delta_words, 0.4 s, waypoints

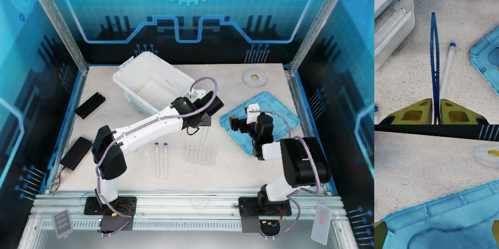R 255 866 550, -20 38 90, 97 -3 23, 93. L 43 755 475, 11 82 57, 99 -9 -7, 4. Camera 953, 0 87 50, 100 0 0

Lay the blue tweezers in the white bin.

R right 0 L left 84 up 37 away 92 tipnear 1 ccw 13 tipright 4 close 4
